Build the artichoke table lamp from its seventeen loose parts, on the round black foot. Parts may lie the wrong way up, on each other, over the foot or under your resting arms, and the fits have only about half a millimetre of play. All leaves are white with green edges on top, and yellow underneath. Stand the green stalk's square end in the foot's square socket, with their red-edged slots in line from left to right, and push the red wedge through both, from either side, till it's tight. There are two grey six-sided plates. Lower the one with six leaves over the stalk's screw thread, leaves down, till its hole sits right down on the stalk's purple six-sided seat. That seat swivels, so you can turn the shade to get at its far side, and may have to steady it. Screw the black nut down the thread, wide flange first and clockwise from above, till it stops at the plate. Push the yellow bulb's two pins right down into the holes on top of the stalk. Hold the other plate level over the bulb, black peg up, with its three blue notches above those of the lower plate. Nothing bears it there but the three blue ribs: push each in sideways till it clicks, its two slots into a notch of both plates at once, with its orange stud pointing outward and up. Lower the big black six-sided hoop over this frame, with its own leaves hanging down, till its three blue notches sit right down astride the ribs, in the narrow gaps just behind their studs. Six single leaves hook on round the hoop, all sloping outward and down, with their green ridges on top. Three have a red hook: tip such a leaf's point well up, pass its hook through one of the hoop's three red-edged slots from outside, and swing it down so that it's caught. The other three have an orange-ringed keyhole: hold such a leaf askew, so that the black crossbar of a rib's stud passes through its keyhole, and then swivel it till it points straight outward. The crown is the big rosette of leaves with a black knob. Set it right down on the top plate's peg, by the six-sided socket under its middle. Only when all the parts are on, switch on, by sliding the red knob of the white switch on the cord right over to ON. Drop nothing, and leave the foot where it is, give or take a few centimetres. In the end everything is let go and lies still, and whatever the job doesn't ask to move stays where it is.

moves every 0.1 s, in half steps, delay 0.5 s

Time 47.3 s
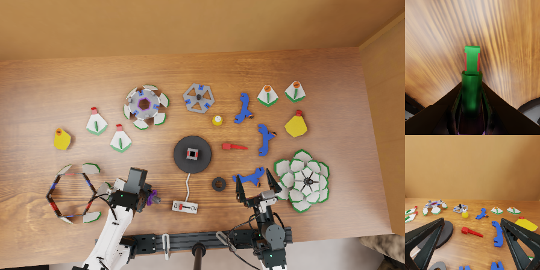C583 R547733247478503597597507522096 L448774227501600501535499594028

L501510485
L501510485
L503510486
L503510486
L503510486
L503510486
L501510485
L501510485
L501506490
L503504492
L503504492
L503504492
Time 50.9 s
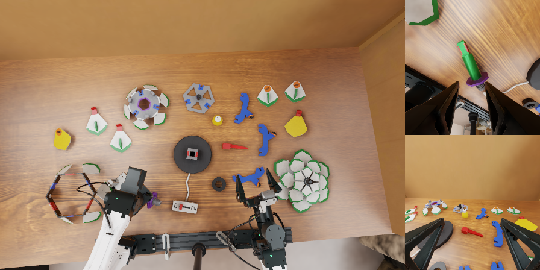C583 R547733247478503597597507522096 L449756224500600493579504561046

L496474518495604502500
L496474518495604502500
L496476518493606502500
L498476518494606500500
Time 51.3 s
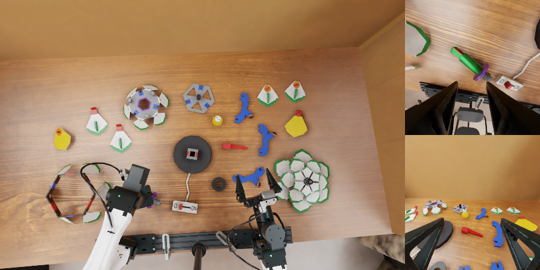C583 R547733247478503597597507522096 L450753224497600491598505521050

L499478516492604499505
L499480516492602499505
L499482516490602499500
L499482516488604498500
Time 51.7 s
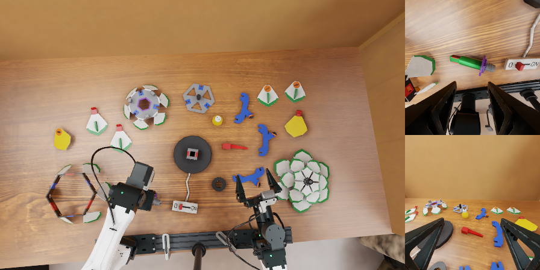C583 R547733247478503597597507522096 L450751224493599488596504472054

L499484516486604497500
L500486517486606497500
L499490516484606497500
L499492515484606497500
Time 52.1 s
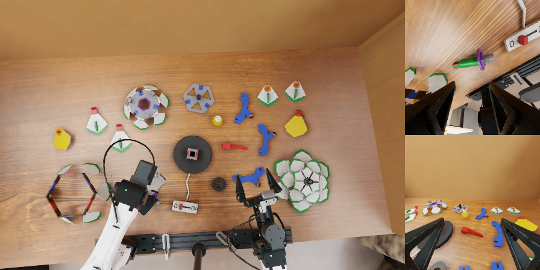C583 R547733247478503597597507522096 L450749225489598486571498430058

L499500515482604496500
L499506515480602495500
L494526517484580497500
L490542518490562499500
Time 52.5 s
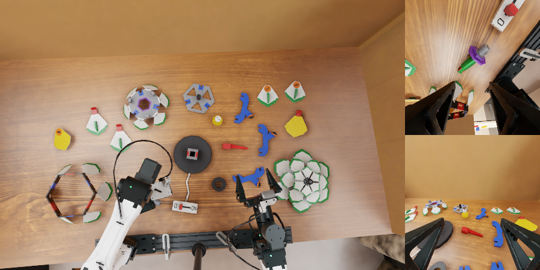C583 R547733247478503597597507522096 L450748225484597485522488403058

L484546509491538501500
L480542497490524505500
L484532499494514504500
L483526500496508505500
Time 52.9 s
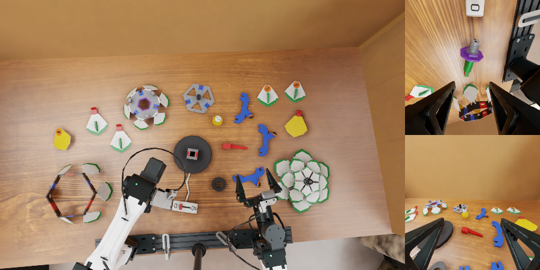C583 R547733247478503597597507522096 L450750226480597484481480404058

L485520501496504505500
L485518501496502505500
L485516501498502506500
L485516499498502506500
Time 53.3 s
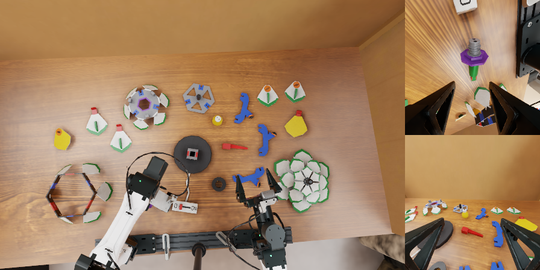C583 R547733247478503597597507522096 L450757228479597485462478410058

L485510499496500505500
L485508499496500505500
L487504500
L487504500
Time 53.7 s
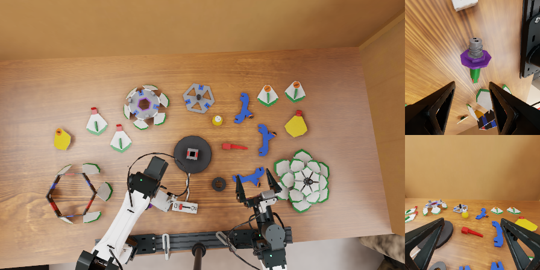C583 R547733247478503597597507522096 L449760228478597486460478411058

L489504500
L487504500
L487504500
L489504500
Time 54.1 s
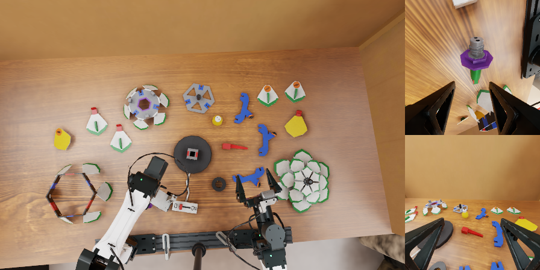C583 R547733247478503597597507522096 L449761228478596485460477411058

L489504500
L487504500
L487504500
L489504500
L489504500
L489504500
L489504500
L489504500
L489502500
L492502499
L496500499
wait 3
L494524492
